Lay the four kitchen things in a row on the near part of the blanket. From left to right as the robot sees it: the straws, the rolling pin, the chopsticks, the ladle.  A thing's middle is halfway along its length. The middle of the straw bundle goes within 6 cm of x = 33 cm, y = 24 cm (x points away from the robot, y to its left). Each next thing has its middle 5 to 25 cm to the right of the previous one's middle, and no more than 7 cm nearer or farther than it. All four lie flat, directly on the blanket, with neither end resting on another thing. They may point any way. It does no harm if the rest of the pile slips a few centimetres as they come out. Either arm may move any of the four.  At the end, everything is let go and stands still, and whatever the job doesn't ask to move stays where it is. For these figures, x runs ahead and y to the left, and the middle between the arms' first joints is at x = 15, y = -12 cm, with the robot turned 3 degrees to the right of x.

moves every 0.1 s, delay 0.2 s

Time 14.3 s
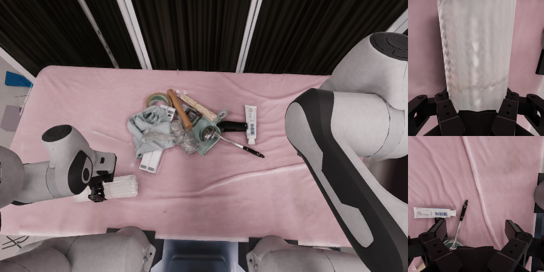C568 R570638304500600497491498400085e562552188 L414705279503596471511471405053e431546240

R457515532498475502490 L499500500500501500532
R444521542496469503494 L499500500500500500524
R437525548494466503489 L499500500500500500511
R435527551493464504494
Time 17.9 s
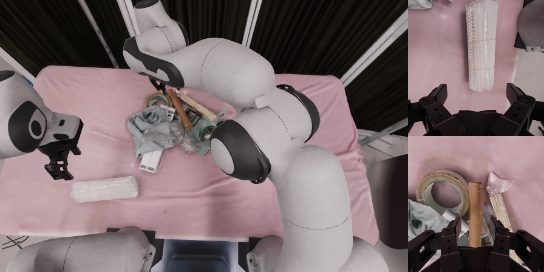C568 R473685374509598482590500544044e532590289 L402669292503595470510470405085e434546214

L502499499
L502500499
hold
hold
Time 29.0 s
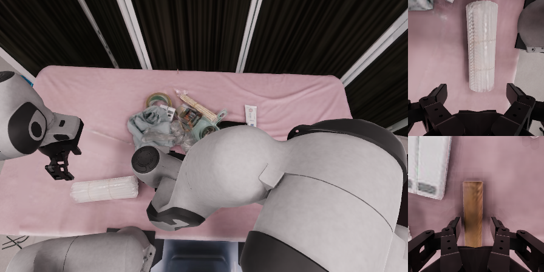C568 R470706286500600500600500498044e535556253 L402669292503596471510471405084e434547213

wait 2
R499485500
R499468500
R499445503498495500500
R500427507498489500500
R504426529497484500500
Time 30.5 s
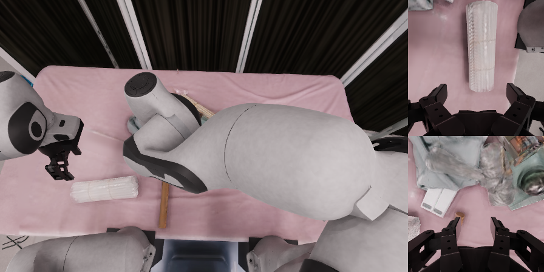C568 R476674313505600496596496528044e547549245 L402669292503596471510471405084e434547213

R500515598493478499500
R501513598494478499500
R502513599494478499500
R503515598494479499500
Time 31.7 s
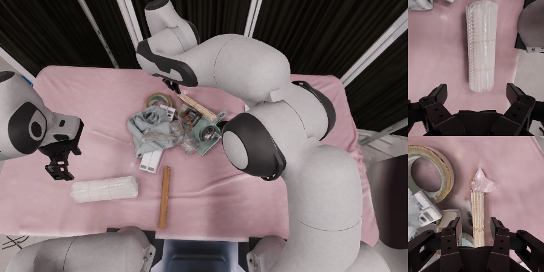C568 R484685378514598487570500571044e538587290 L402669292503596471510471405084e434547213

R498506510501496501500
R498507509501496501500
R498508508501496501500
R499509507501497501500
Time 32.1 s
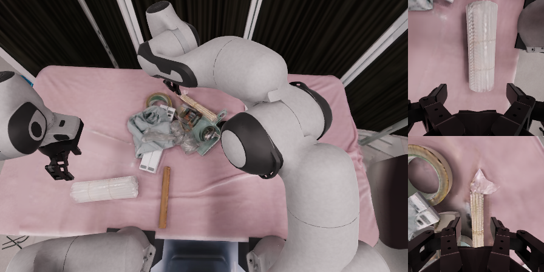C568 R484688378514598486570500572044e537589291 L402669292503596471510471405084e434547213

R499509506
R499507505
R500504503
hold
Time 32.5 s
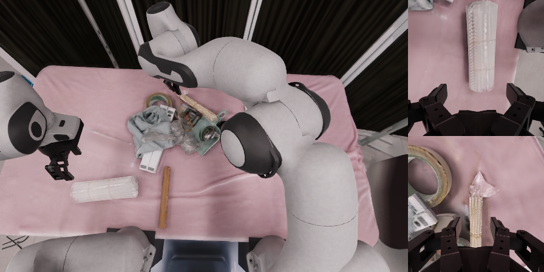C568 R484689379514598487568500573044e537590291 L402669292503596471510471405084e434547213

R500498501
R500497500
R500497499
R501498498
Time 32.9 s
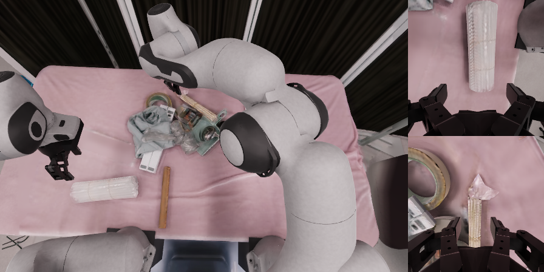C568 R484690380513598487568500574044e537591292 L402669292503596471510471405084e434547213

R501499498
R501499498
R501499498
R501499498
R501499498
R501499498
R501499498
R501499498
R501499498
R501499498
R503511495
R504523493
R505537491499501499500
R506546492
R504543495
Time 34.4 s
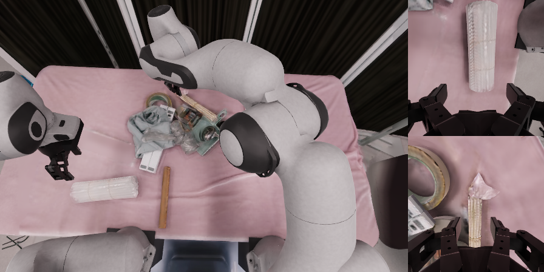C568 R484692380514598487567500574044e537591292 L402669292503596471510471405084e434547213

R502537498
R499524501
R497514503
R496507504
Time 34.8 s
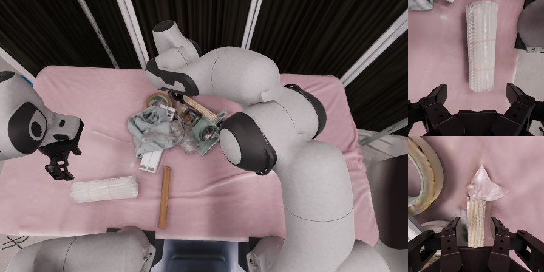C568 R487703376515598485567501574044e537593293 L402669292503596471510471405084e434547213

R496505504
R496504504
R497504504
R497505503
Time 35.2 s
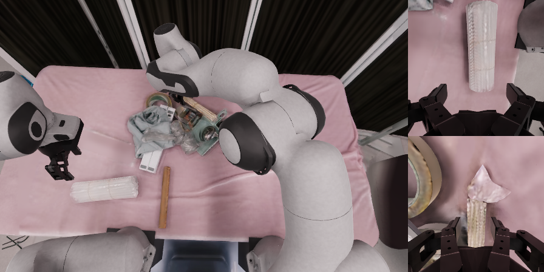C568 R487705376515598485567501574044e537594293 L402669292503596471510471405084e434547213

R497505502
R497504501500501501460
R497503500500500501460
R498501501500500501460
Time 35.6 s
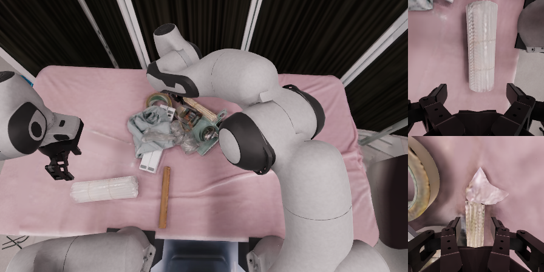C568 R487705377515598487568500574044e537594293 L402669292503596471510471405084e434547213

R499499501500500501472
R499499501500500501475
R499499501500500501475
R499499501500500500475
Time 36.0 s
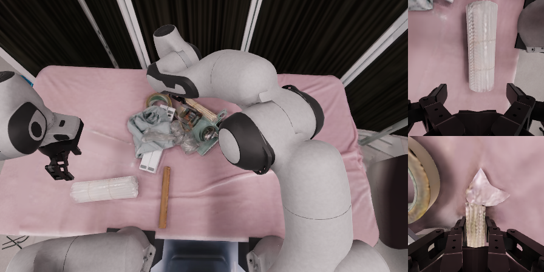C568 R486706377515598487568500573025e537595293 L402669292503596471510471405084e434547213

hold
hold
hold
hold
R502488500
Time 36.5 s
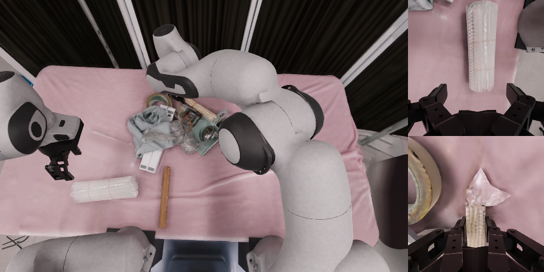C568 R486706377514598487568500574025e537594293 L402669292503596471510471405084e434547213

R502475500
R502455494500504500490
R503437487501508500490
R505438472501510500490
R507447456501511500490
R509461442499512501490
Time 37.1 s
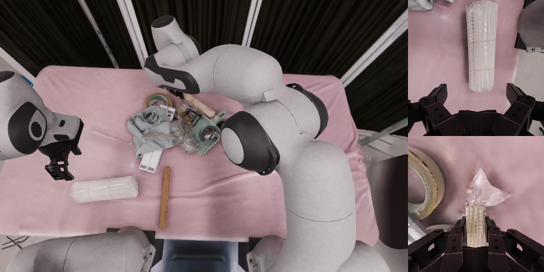C568 R485697379513599489571499570025e538591292 L402669292503596471510471405084e434547213

R510477447498509501490
R512488445499509502490
R512494444500510502490
R512498439501512502490
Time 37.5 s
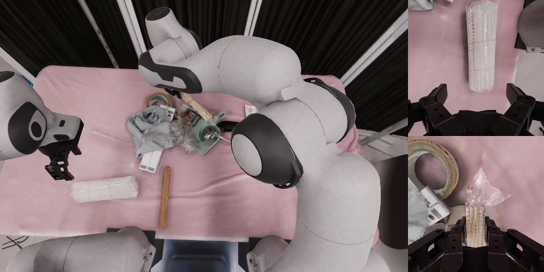C568 R484685371512599490577497564025e540579286 L402669292503596471510471405084e434547213

R512497446500510502490
R512495445501510502490
R513493444501511503490
R514493440501512503490
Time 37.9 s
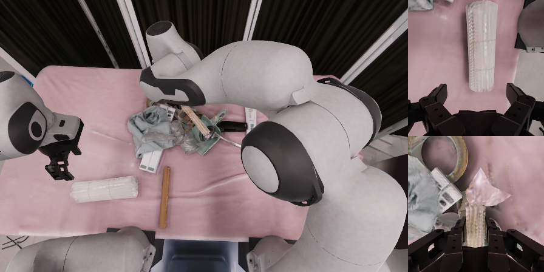C568 R484686358511599490583497556025e543570278 L402669292503596471510471405084e434547213

R514493448501510502490
R515493447501511502490
R515494446501512502490
R515495442502513502490
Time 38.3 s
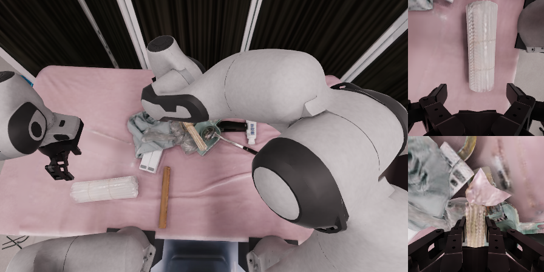C568 R484686346509599491587497550025e544563272 L402669292503596471510471405084e434547213

R515495450501511502490
R515495449502511502490
R515494447502512502490
R515495443502513502490
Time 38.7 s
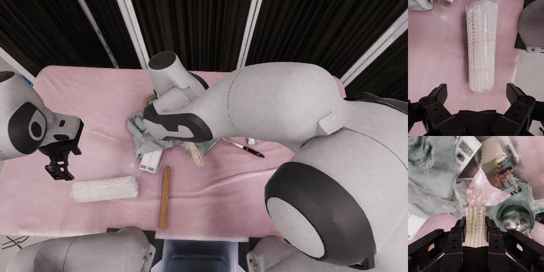C568 R485685333507599492591497541025e546557263 L402669292503596471510471405084e434547213

R514495451502511502490
R514494450502512502490
R514494449503513502490
R515494445503514502490
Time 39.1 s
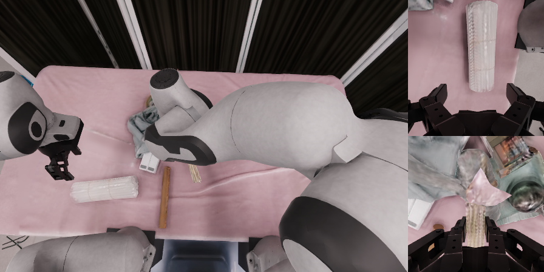C568 R486686322505600493594498533025e547553255 L402669292503596471510471405084e434547213

R515495453503511502490
R516497451503511501490
R516499451503512502490
R515502447503514502490
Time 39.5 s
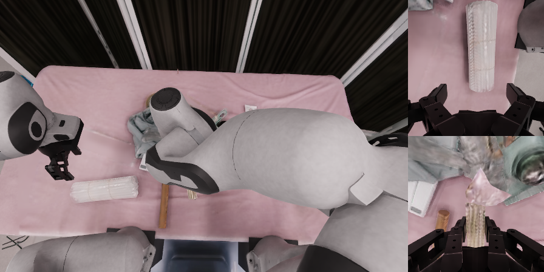C568 R486685308503600494597498523025e548549245 L402669292503596471510471405084e434547213

R515501456503512502490
R515511462503512502490
R515521467504513502490
R515530470503514502490
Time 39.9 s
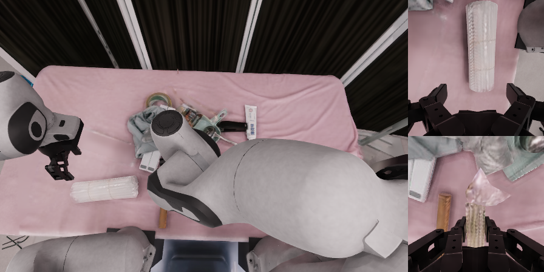C568 R486687297502600496599498515025e549547238 L402669292503596471510471405084e434547213

R514527475502511501490
R513528483501508501490
R510528491501506501490
R509527495500505501490
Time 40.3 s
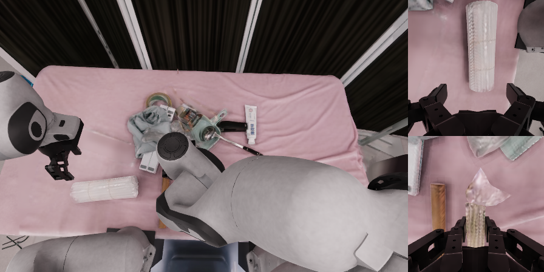C568 R488693288500600499600500504025e548547237 L402669292503596471510471405084e434547213

R509527497500504500490
R511524499499504500490
R511519500499503500490
R509515500
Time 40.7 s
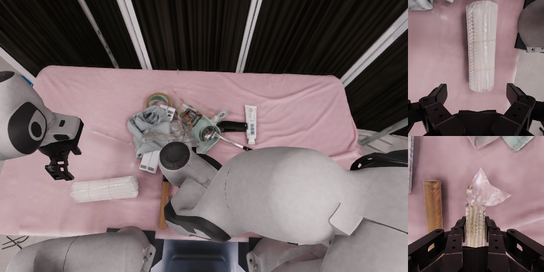C568 R487699286500600500600500501025e547549242 L402669292503596471510471405084e434547213

R508513500
R507513501
R507513501
R506513501
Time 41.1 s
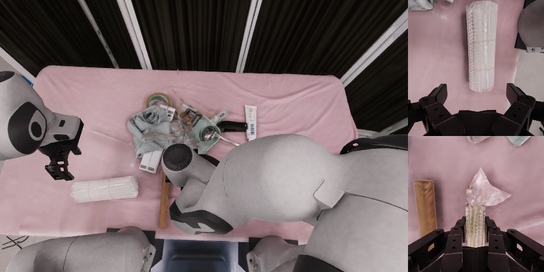C568 R489703286500600500600500501025e545550247 L402669292503596471510471405084e434547213

R506510500
R506507500
R506505501
R506504501
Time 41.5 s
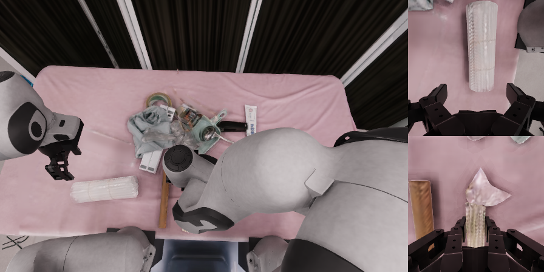C568 R489705286500600499600500501025e544551250 L402669292503596471510471405084e434547213

R507503501
R506503500
R505503499
R504502498
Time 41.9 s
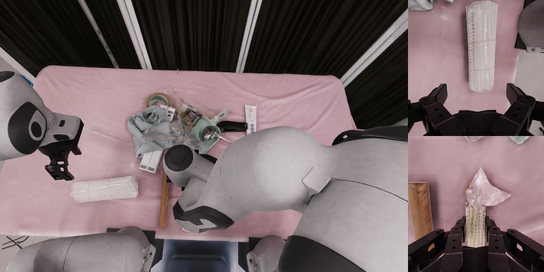C568 R489706286500600500600500500025e544552250 L402669292503596471510471405084e434547213

R503501498
R502500498
R501499499
hold
